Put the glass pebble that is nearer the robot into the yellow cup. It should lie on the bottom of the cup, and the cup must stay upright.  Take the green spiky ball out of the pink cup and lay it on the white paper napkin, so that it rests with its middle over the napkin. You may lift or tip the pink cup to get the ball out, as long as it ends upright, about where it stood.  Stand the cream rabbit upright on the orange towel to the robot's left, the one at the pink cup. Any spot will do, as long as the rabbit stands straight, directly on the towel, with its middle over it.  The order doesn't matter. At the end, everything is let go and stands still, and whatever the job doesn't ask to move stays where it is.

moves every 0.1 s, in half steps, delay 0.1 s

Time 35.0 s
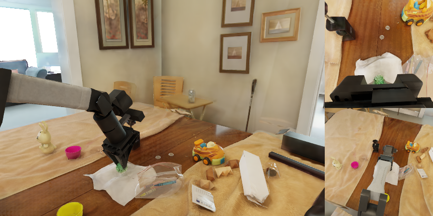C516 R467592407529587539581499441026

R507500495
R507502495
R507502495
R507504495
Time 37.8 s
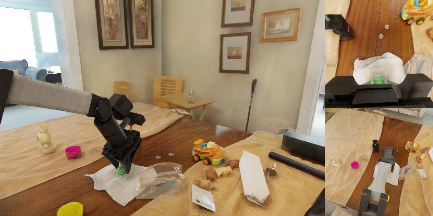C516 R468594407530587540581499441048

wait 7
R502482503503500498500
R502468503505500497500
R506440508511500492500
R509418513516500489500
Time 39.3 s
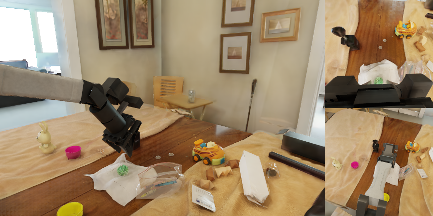C516 R472579412539576552581499441048

R567534565522502482500
R561564553513502491500
R551574542507502495500
R542562536505502497500
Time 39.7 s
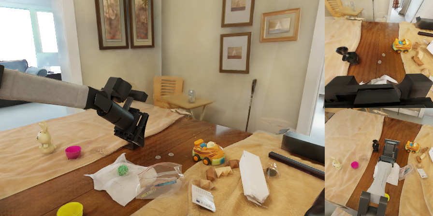C516 R481580422547563562580499440048

R535544532505502497500
R529532528505500497500
R522532521
R518536515
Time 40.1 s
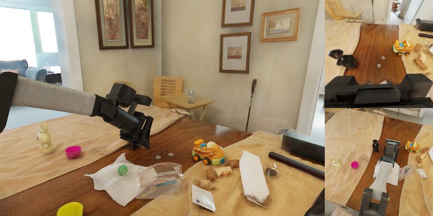C516 R484581425549560564580499440048

R515540511
R514540510
R514538510
R509536506
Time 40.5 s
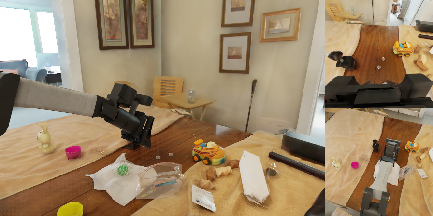C516 R485582426549559564579499439048

R505524504
R502508503
R502494503
R502492503
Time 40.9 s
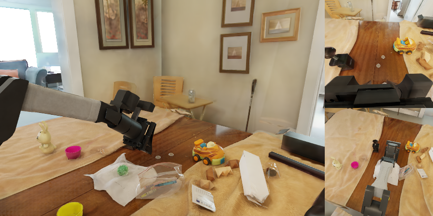C516 R486586426549561563579499439048

R501496502
hold
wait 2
R507504510502500499500
R514510520505500497500
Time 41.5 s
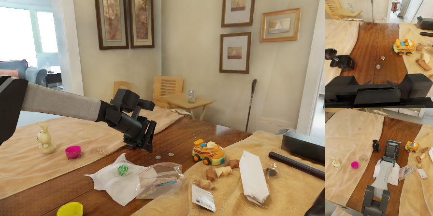C516 R487585426549560563579499439048

R529520538508500494500
R538536547507500495500
R541544552507502495500
R539542549507500495500
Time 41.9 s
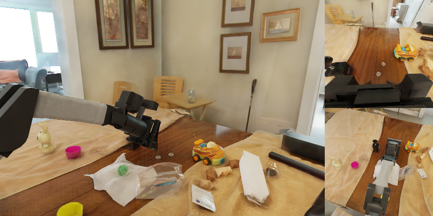C516 R493588435552554566579499439048

R526528533505500497500
R518522522
R514520517
R508528511
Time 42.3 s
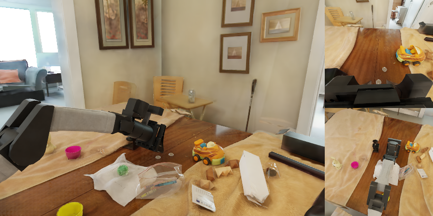C516 R497592439553551568579499439048

R501540502495500503500
R496540498493500505500
R496534498495500503500
R495528496495500503500
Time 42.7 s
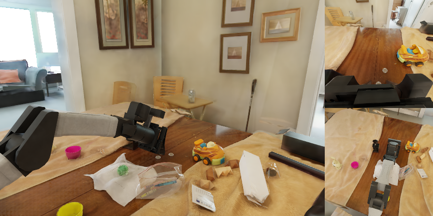C516 R498596440553551568579499439048

R495528496495500503500
R495530496495500503500
R495534496493500505500
R495536496493500505500
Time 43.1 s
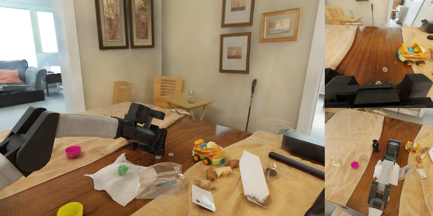C516 R498597440553552567579499439048

R497528495495500503500
R494522495
R495516496
R494518495
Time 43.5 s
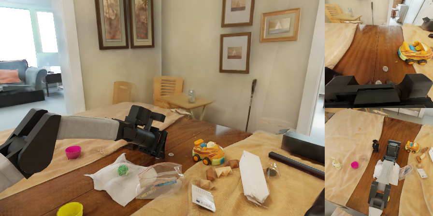C516 R498599440552553567579499439048

R495516496
R494518495
R495516496
R495516496
R495516496
R495516496
R495516496
R495516496
R495514496
R496510498
R499506498
R497506500
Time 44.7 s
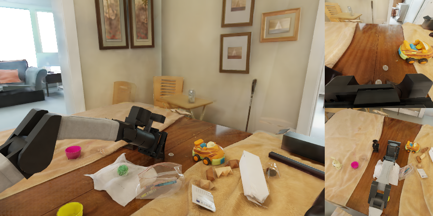C516 R497600440552554566579499439048

R497506500498500501463
R499506498498500501463
R499506498498502501477
R500506497498502501495
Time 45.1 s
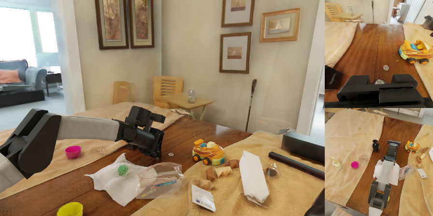C516 R497600440551554567580499440016

R500506497498502501495
R500506497498502501495
R502488499502502499505
R503470500503502498500
R505442504507502495500
R506414505511502492500
R506402505513502491500
R507388507515502490500
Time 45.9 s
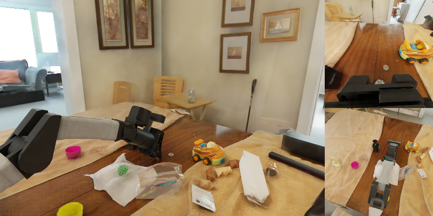C516 R497600440551554567580499440016

R507384507515502487500
R507376510518500487500
R508378511518500487500
R506380513518500487500
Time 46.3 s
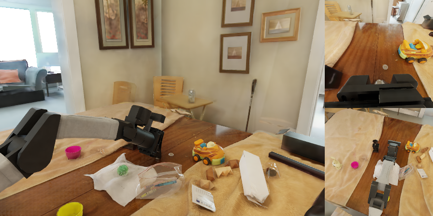C516 R497599439552555566579498439016

R506384513518500487500
R506386513518500487500
R506386513518500487500
R506386513518500487500
R505394511516500489500
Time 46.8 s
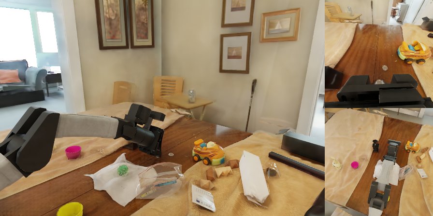C516 R497595440553553567579498439016

R504418509513500491500
R503454505507500495500
R501490502
R500512500
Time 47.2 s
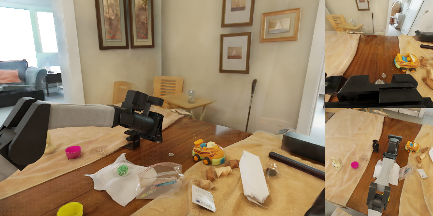C516 R498583441555546570579498439016

R498512501
R500512500
R500512500
R501510502
R501508502
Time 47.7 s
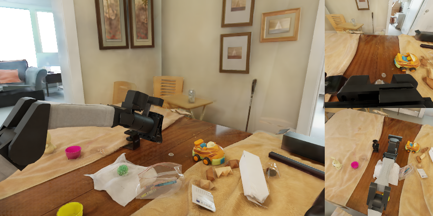C516 R498583441555546570579499439016

R502508503
R501510502
R500514500
R500520500
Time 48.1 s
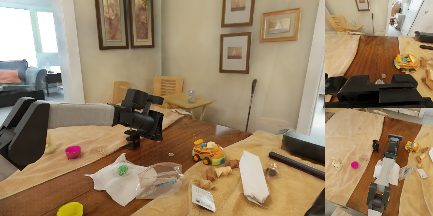C516 R498582441555545570579499439016

R500518500
R500516500
R500506500
hold
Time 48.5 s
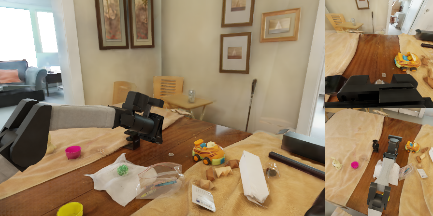C516 R498585441555547569579499439016

R500494500
R500494500
R492488489
R484480477497500502500
R463462448491500509500
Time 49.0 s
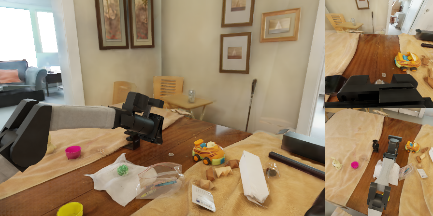C516 R498588440554549569579499439016

R449424426491502509500
R441386412495502506500
R438372404496502505500
R433400393493504507500
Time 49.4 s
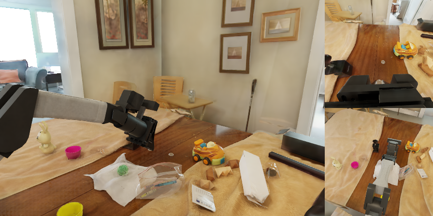C516 R489584429550559563579499439016

R430440386490504510500
R427476378485506513500
R424492373481506515500
R424492373483506514500
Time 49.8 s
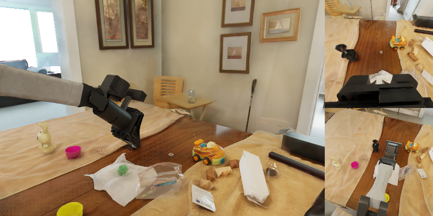C516 R475577409545569556578499438016

R427482375486506512500
R427480375486506512500
R427484375486506512500
R424496377486506512500
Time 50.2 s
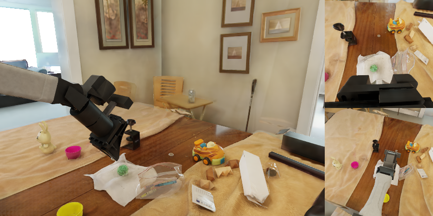C516 R464577392540578548577500436016

R425508379485504513500
R426520383485504513500
R429528388485504510500
R438528404489502508500
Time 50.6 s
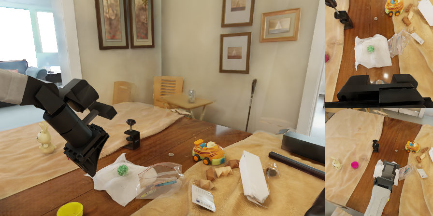C516 R451580372534586538575499434016

R447524417490502507500
R461518434493502505500
R469514446493502505500
R475512457
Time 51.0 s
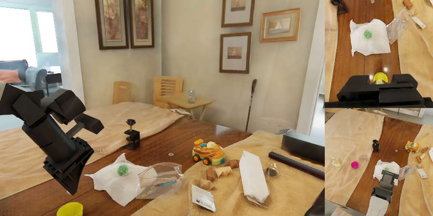C516 R445583363531589533574499433016

R479510463
R482506471
R490502478
R492500481
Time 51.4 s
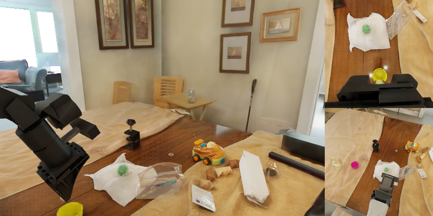C516 R443584359530590532574499433016

R490500482
R490500482
R490500482
R495500489
R498500494
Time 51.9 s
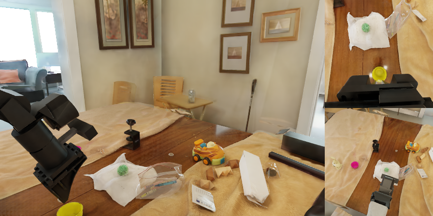C516 R442584358530590532574499433016

hold
hold
hold
hold
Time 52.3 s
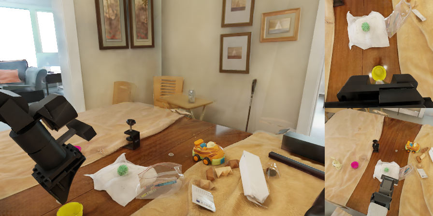C516 R442584357530590532574499433016

hold
R509508509
R516518516
R519530516
R518546515495500503500
R509552509495500506500
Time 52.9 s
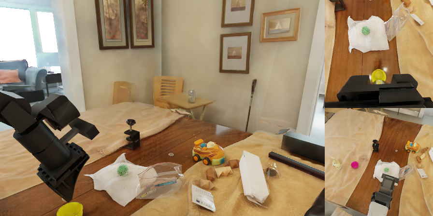C516 R445586360533588534574499433016

R501552502493500507500
R496546498493500507500
R499540498493500505500
R499536498495500503500
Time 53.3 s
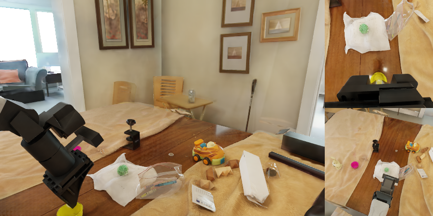C516 R446591361532589533574499433016

R496536498495500506500
R496534498495500506500
R496536498495500506500
R496536498495500503500
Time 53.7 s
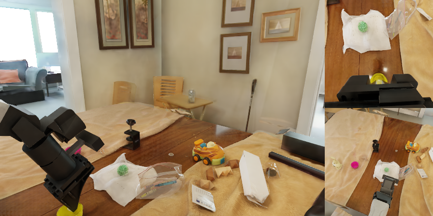C516 R446593361532589533574499433016

R496532498493500505500
R495526496495500506500
R496520498496500505500
R496518498496500505500
